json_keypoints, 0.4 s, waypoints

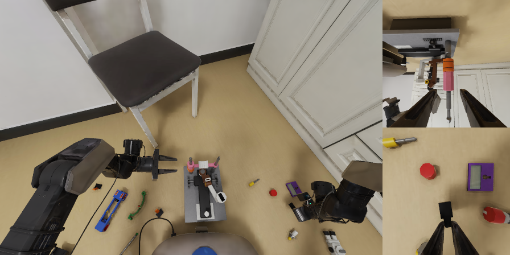R 229 -446 57, 0 0 -100, 25 -97 0, 12. L 403 112 223, 5 -96 -27, 100 5 -1, 39. Camera 230 40 823, 51 0 -86, -1 -100 0
{"right": {"points": [228.9, -446.3, 176.7, 224.7, -430.7, 56.8, 232.6, -461.2, 56.6]}, "left": {"points": [396.7, 227.1, 254.9, 432.5, 113.2, 222.7, 373.2, 110.0, 223.2]}}

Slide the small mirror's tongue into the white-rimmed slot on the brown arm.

{"right": {"points": [263.5, -374.7, 234.3, 276.1, -347.9, 117.6, 285.9, -365.3, 116.4]}, "left": {"points": [354.9, 146.5, 359.8, 373.6, 35.7, 307.9, 313.8, 42.5, 306.8]}}
